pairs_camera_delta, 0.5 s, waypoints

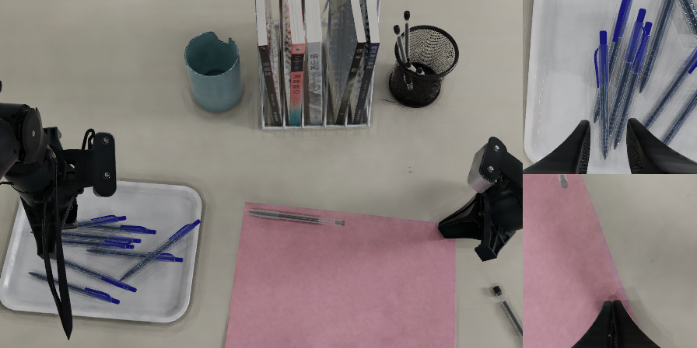R 260 73 878, -67 33 67, 43 -56 71, 0. L -254 49 834, 2 41 91, 12 90 -41, 26. Camera 853, -2 -40 -92

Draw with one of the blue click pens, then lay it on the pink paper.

R: position x=+1 y=+5 z=+3 rotation rx=-0.8 ry=+0.2 rz=-0.6 | L: position x=+6 y=+18 z=+49 rotation rx=+0.5 ry=+0.2 rz=-0.1 grip=-7
